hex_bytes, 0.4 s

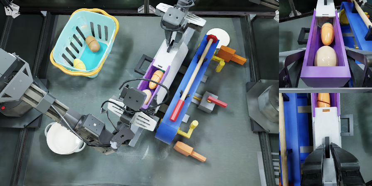R 96 663 427, -23 87 -44, -88 1 47, 9. L 12 701 269, 43 42 80, 88 -1 -47, 58. Camera 855, -1 93 36, 100 1 0

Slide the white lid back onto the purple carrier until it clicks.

83080481D7F182E808FFF800800800800800800C30
